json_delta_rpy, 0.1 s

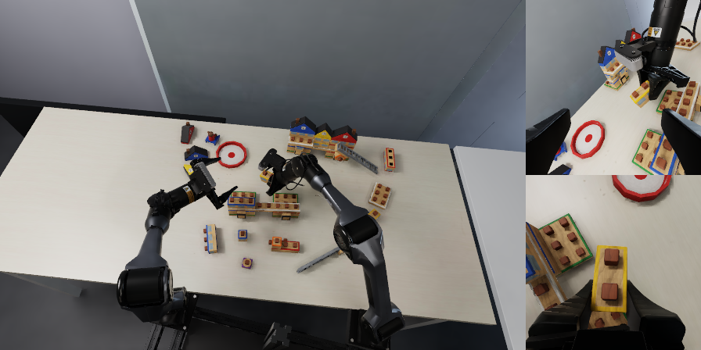R 432 39 108, 23 41 -88, 88 -48 1, 31. L 358 191 236, 71 -64 -29, -70 -60 -39, 97. Camera -120 43 1056, 51 3 -86, 10 -99 3

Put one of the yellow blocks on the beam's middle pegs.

{"right": {"position": {"x": -8.6, "y": -1.5, "z": 2.3}, "rotation": {"roll": 1.6, "pitch": -0.3, "yaw": 3.6}, "grip": 0.21}}
